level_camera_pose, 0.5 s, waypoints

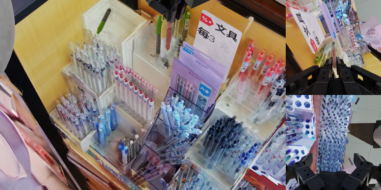R 291 619 72, -3 100 -2, -53 -4 -85, 85. L 48 479 418, -7 99 10, -87 -1 -50, 8. Camera 914, -1 88 48, 100 1 0
R573655268497600498447496415085 L512620355493599510413499450008

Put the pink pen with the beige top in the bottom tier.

L493623338498600507400497506000
